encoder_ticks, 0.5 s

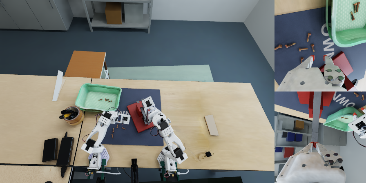R joints -38 -33 3 59 91, 202 -49 200, 73 44 -53, -53 85 -2, 0. L joints 22 -16 15 72 18, 199 108 80, 29 -12 -95, 94 -15 31, 20. Camera -103 -3 871, 52 -1 -85, 2 -100 2
1621,1671,2082,2716,3078,0,2298,1869,2214,2863,2252,20

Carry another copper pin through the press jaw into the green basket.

1621,1671,2082,2716,3078,0,2397,1939,2223,2897,2283,20
